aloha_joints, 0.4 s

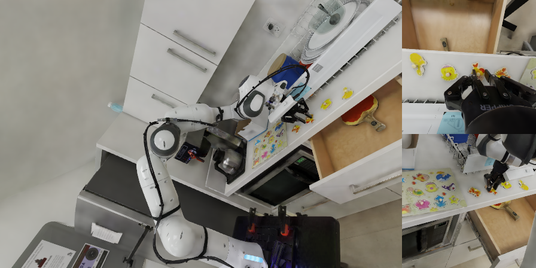R joints -10 43 -9 -100 10 142 -44, 619 -200 20, -2 1 -100, -32 95 2, 32. Camera -26 -774 567, 49 86 -16, 31 -34 -89
[-0.171, 0.753, -0.160, -1.750, 0.170, 2.482, -0.767, 0.36]

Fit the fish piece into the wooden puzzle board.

[-0.173, 0.771, -0.156, -1.742, 0.173, 2.516, -0.771, 0.36]
